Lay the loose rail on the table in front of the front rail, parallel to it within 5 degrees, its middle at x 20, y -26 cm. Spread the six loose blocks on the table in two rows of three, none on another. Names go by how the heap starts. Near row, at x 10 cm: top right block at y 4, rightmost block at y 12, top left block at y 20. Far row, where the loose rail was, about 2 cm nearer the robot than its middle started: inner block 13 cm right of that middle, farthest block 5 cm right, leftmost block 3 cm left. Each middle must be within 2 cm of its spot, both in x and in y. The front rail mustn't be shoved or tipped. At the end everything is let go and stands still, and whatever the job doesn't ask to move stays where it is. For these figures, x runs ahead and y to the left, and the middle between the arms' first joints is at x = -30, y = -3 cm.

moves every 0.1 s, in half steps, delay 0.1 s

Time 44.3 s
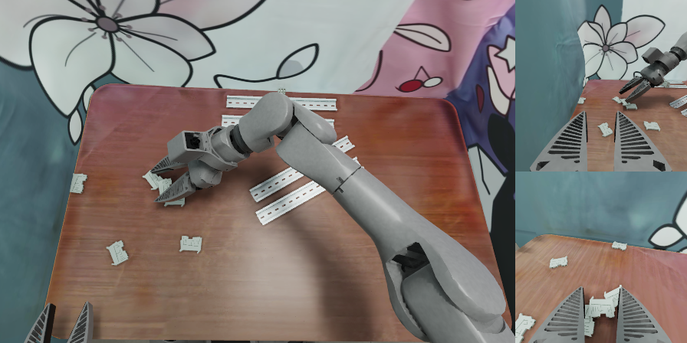C571 R450669295426564481476501597059e557607238 L428641235495536593600501505050e426569080

R500494500
R500496500
hold
hold
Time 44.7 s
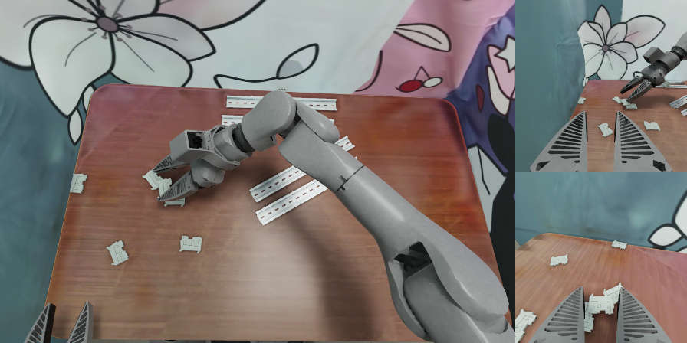C571 R451668296426564481476500597059e557606239 L428641235495536593600501505050e426569080

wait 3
R500512500
R500526498
R498530498
R498530498500498500500
R498520498
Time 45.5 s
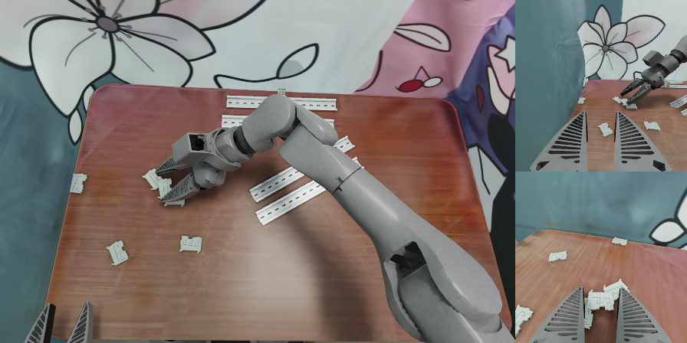C571 R451672296426564481475500597059e556607238 L428641235495536593600501505050e426569080

R497512496
R496506498498500502495
R498506498498500500495e503494504
R498502498500500500495e509494505
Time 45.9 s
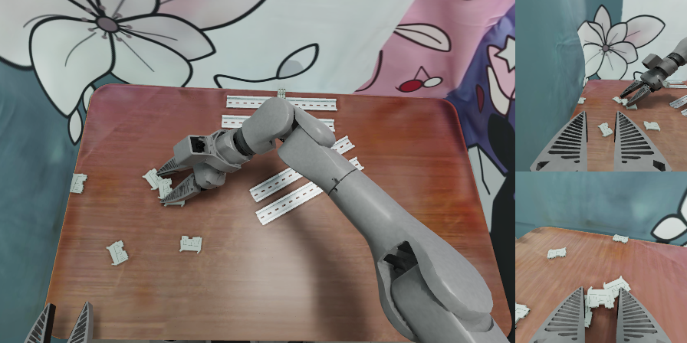C571 R451675295426564480474500597056e554607238 L428641235495536593600501505050e426569080

R503498506502502500495
R503500504500502500495
R500502500498502500495
R500500500500500500495
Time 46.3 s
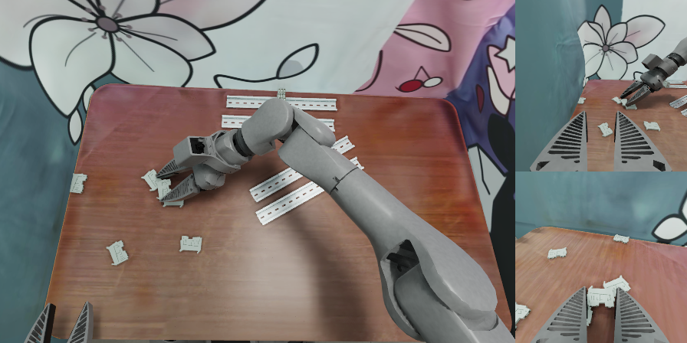C571 R451675295426564480474500597049e555606239 L428641235495536593600501505050e426569080

R500500500500500500495
R500500502500500500495
R500500500500500500495
R500500500500500500495
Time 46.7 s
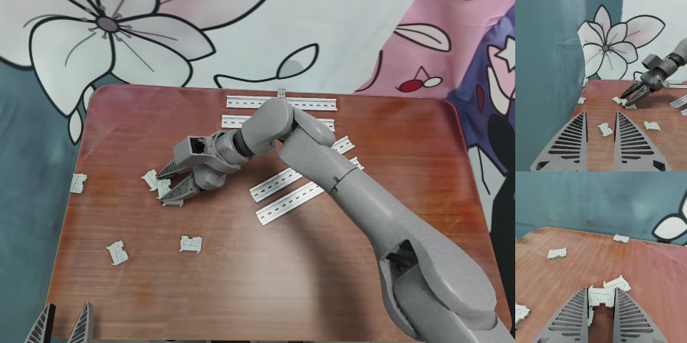C571 R451675295426564480474500597045e555606239 L428641235495536593600501505050e426569080

R500492500500500500508
R500486500
R500474502
R500466502
